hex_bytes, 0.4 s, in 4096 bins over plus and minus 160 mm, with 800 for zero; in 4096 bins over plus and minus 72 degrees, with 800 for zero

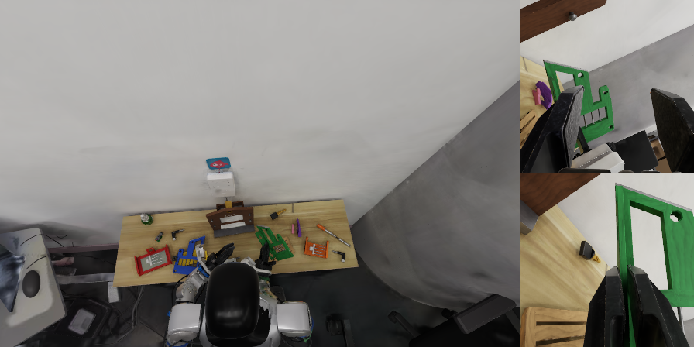R 43 1110 211, 13 9 99, 49 -87 1, 4. L -86 1019 189, 76 -18 63, 13 -90 -42, 45. Camera 1205, 2 90 43, 100 -2 0

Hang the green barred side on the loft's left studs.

AB48A082D6AAA6B602FFF7F481C8407D97F47B673C
